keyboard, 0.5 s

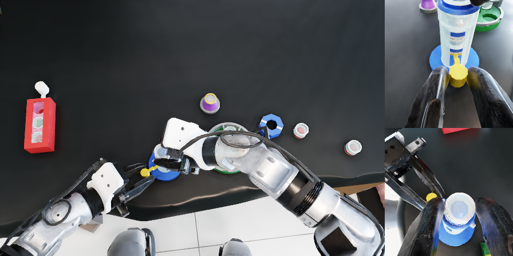R -54 620 185, -79 58 18, 23 1 97, 28. L -94 681 156, 73 42 54, 60 -1 -80, 16. Camera 723, 0 94 35, 100 0 0

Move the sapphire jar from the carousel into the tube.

R> r1 z16 L> x16
